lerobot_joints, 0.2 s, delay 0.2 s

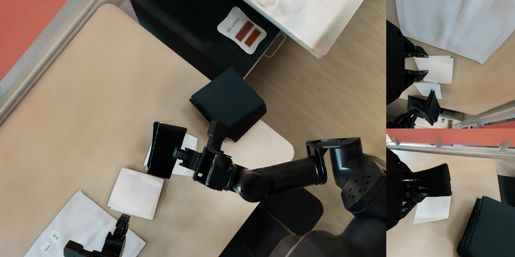R joints 8 -22 48 -114 -97 -33 -58, 358 -61 118, 55 17 -82, -78 -25 -58, 9. L joints 2 43 -14 -86 109 57 29, 356 230 73, 22 -53 -82, 31 -76 57, 35. Camera 341 -105 1137, 3 -5 -100, -78 -62 1
{"right_j1.pos": 8.1, "right_j2.pos": -21.9, "right_j3.pos": 48.0, "right_j4.pos": -113.9, "right_j5.pos": -96.6, "right_j6.pos": -33.3, "right_j7.pos": -57.7, "right_grip.pos": 9, "left_j1.pos": 2.0, "left_j2.pos": 42.9, "left_j3.pos": -14.4, "left_j4.pos": -86.2, "left_j5.pos": 109.4, "left_j6.pos": 56.7, "left_j7.pos": 28.9, "left_grip.pos": 32}

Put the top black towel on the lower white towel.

{"right_j1.pos": 11.1, "right_j2.pos": -22.8, "right_j3.pos": 48.3, "right_j4.pos": -111.5, "right_j5.pos": -98.2, "right_j6.pos": -33.5, "right_j7.pos": -54.4, "right_grip.pos": 0, "left_j1.pos": 2.0, "left_j2.pos": 42.9, "left_j3.pos": -14.4, "left_j4.pos": -86.2, "left_j5.pos": 109.4, "left_j6.pos": 56.7, "left_j7.pos": 28.9, "left_grip.pos": 33}
